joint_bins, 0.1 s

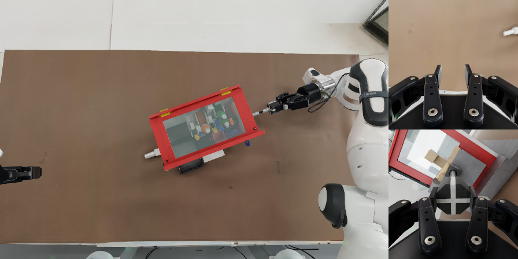R joints -6 66 -18 -54 84 55 -66, 650 -299 115, -35 94 -2, 48 16 -87, 45. L joints -26 -27 18 -117 8 92 -11, 420 419 344, 0 1 -100, 7 -100 -1, 40. Camera 451 20 890, 14 -2 -99, 0 -100 2

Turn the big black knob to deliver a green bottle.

127 129 128 130 128 128 129 14 128 128 128 128 128 128 128 116
